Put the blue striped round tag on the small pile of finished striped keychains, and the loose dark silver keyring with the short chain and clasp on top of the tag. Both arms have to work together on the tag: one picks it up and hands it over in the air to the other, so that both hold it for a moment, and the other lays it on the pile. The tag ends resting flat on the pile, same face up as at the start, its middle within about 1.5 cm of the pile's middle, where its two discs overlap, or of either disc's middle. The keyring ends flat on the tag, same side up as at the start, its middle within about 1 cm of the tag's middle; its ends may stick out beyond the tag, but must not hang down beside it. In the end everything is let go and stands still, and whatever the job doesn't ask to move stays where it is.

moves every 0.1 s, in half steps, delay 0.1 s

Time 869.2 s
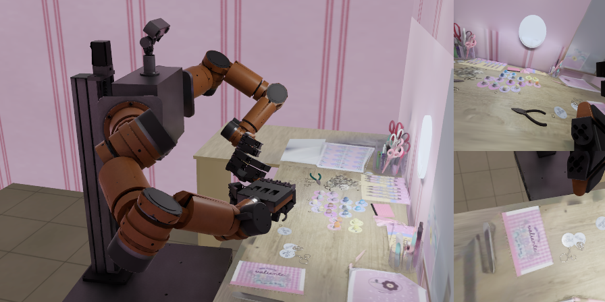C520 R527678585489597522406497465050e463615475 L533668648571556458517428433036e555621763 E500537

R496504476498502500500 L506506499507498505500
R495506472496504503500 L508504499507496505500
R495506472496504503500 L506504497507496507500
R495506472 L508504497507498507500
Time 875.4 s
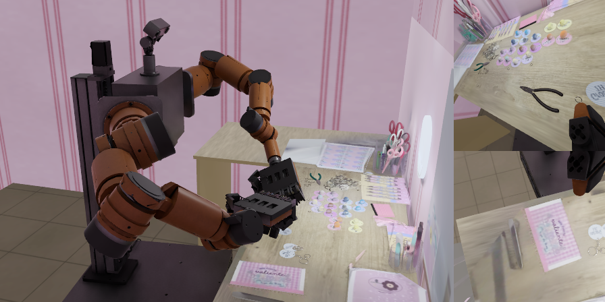C520 R525681568486597518405491471050e455605472 L551698631525591532562510422051e536600733 E500537

L500512498e481500485
L500510498502500498500
L502512498503502495500
L500514498504500497500
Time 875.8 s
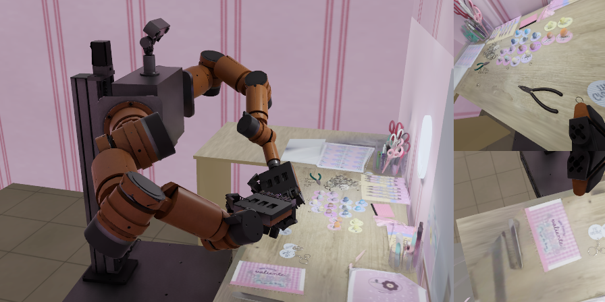C520 R525681568486597518405491471050e455605472 L551701630527590534562511423051e532601730 E500537

L500512498
L500510498502500498500
L500510498
L500510498502500498500
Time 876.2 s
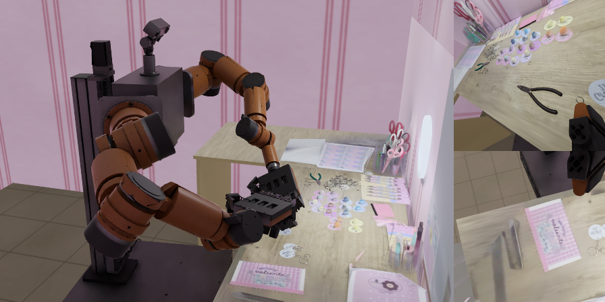C520 R525681568486597518405491471050e455605472 L551703630528589535563511423051e530603729 E500537

L500508500
L500506500
L500504500
L500504500e491502493
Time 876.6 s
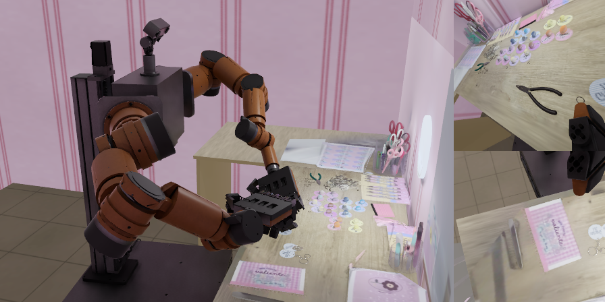C520 R525681568486597518405491471050e455605472 L551705630529589536563511423051e529604728 E500537

L500506500e491502493
L502506500
L500506500
L500506500502498498500
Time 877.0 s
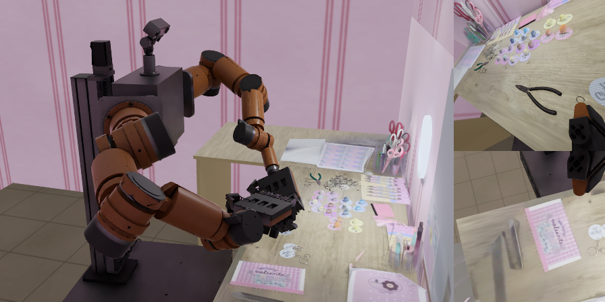C520 R525681568486597518405491471050e455605472 L551706630529589536563511423050e528604727 E500537

L500506500
L498504498e507508503
L500504500e511508506
L496506499
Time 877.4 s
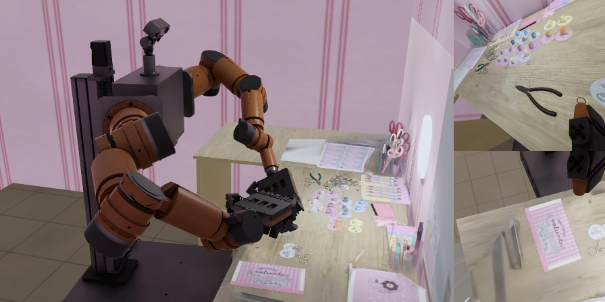C520 R525681568486597518405491471050e455605472 L551707630530588537563510423050e527605727 E500537

L500506500
L498506500
L498506500
L500504500
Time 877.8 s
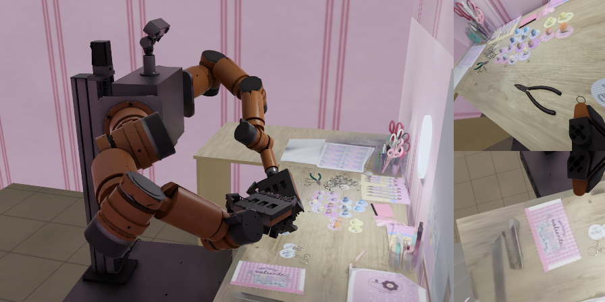C520 R525681568486597518405491471050e455605472 L551707630530588537564511424050e527606727 E500537

hold
hold
hold
L498502502500502502500
hold
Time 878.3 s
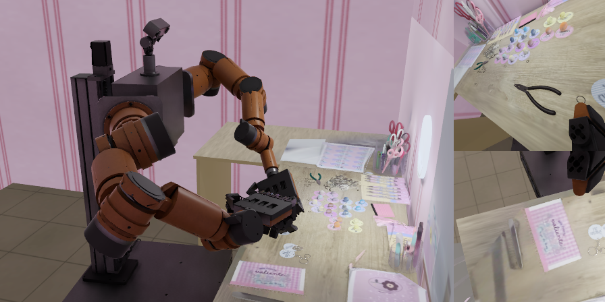C520 R525681568486597518405491471050e455605472 L551708630529588537563511423050e527607727 E500537

L488502504
L477502506
L479502506
L479500506
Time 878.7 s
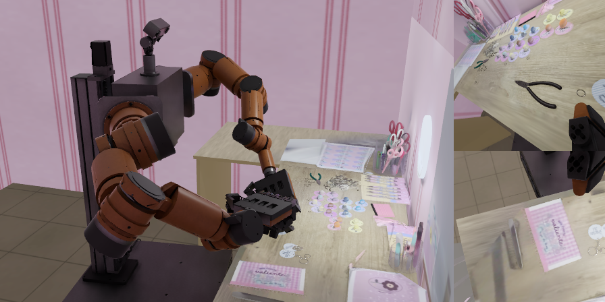C520 R525681568486597518405491471050e455605472 L548708630529588537563511423050e528605727 E500537

L477500508
L475500508500498500500
L475500506
L475500506
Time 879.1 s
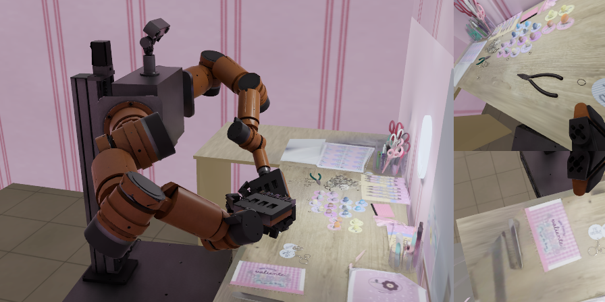C520 R524681568486597518405491471050e455605472 L543708632528589537564511424050e526603726 E500537

L475502506
L475502506
L473500507
L475500510500498500500
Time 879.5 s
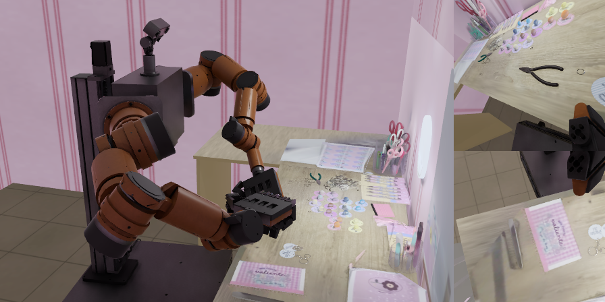C520 R524681568486597518405491471050e455605472 L537708633529588537563511424050e525601726 E500537

L478500512
L482502513
L484502513
L484500515
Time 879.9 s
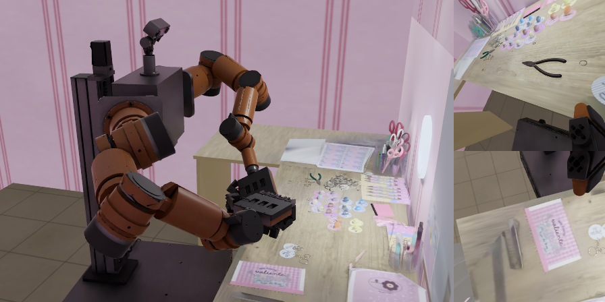C520 R524681568486597518405491471050e455605472 L533708636529589537564511424050e527600727 E500537

L482500515
L484500515500496500500
L486500514
L491502520
